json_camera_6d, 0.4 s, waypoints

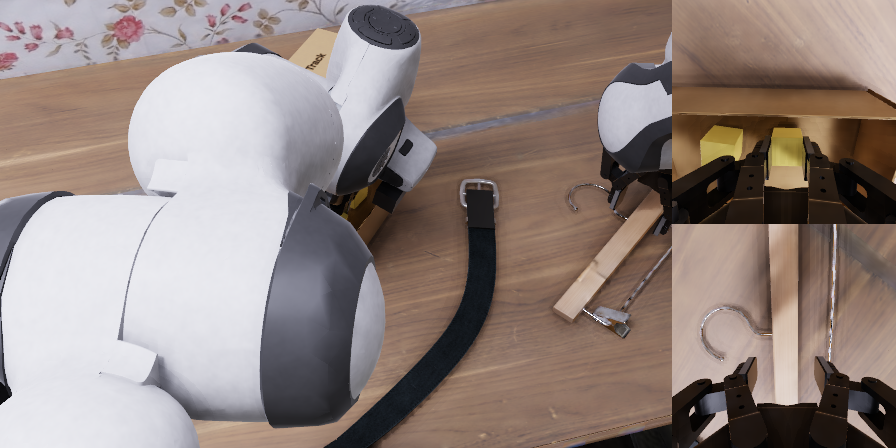R 373 -17 1028, 0 61 80, 74 53 -41, 51. L -2 -11 1052, -14 53 84, -50 69 -53, 24. Camera 871, 0 -60 -80
{"right": {"position": [0.373, -0.017, 1.028], "rotation": [0.669, -0.593, 0.449, 0.744, 0.531, -0.407], "gripper": 0.051}, "left": {"position": [-0.002, -0.011, 1.052], "rotation": [0.856, 0.491, -0.163, -0.496, 0.691, -0.525], "gripper": 0.024}}

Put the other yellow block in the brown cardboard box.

{"right": {"position": [0.373, -0.016, 1.028], "rotation": [0.669, -0.592, 0.450, 0.744, 0.530, -0.408], "gripper": 0.051}, "left": {"position": [-0.003, -0.011, 1.053], "rotation": [0.858, 0.488, -0.160, -0.493, 0.693, -0.526], "gripper": 0.045}}
